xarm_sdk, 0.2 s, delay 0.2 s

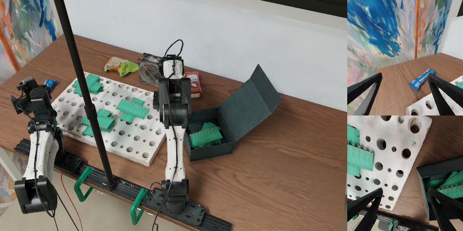R 345 -74 117, 1 7 -100, 37 -93 -6, 90. L 121 445 207, 36 93 -6, 93 -36 -6, 91. Camera -445 -429 1050, 61 26 -75, 40 -92 1
right.set_servo_cartesian([344.6, -74.1, 117.3, -176.7, -2.2, 21.7])
right.set_gripper_position(847)
left.set_servo_cartesian([121.2, 444.7, 207.2, -135.2, -84.9, 24.1])
left.set_gripper_position(848)

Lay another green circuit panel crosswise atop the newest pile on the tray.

right.set_servo_cartesian([343.8, -137.9, 126.9, -179.1, -2.4, -0.6])
right.set_gripper_position(799)
left.set_servo_cartesian([121.2, 444.7, 207.2, -135.4, -85.0, 24.2])
left.set_gripper_position(850)
